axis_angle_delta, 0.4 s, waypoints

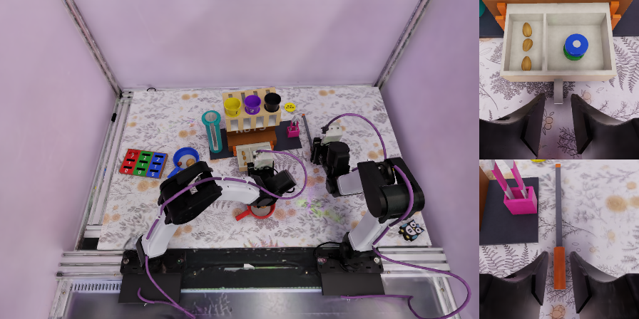R 399 -253 63, 93 10 -35, 9 -100 -3, 29. L 308 -34 33, 87 12 -47, 13 -99 -1, 32. Camera -180 15 967, 50 2 -86, 0 -100 -2

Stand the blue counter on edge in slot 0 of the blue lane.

right position: 0.0 0.0 -0.1; rotation: 0.77 -0.28 0.58 0.2; gripper: 2.9
left position: 0.0 -0.1 -0.7; rotation: -0.67 0.47 0.58 0.5; gripper: 3.4
